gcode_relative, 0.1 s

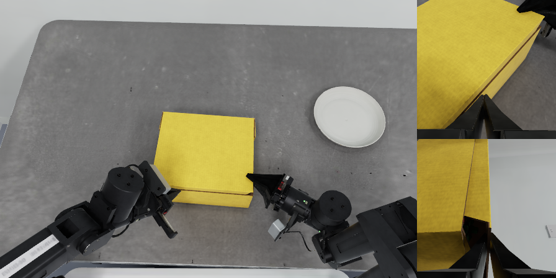R 267 -103 117, 54 84 -3, 8 -1 100, 3. L 224 67 133, 44 -60 -67, -81 -59 0, 0. Camera -1 -2 848, 45 0 -89, 0 -100 0

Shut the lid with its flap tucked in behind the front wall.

T1 G91 G1 X0.1 Y-0.1 Z0.4 A-0.2 B0.1 C0.0 S0.0
T2 G91 G1 X10.1 Y-7.7 Z5.1 A-0.3 B-0.3 C0.2 S0.0
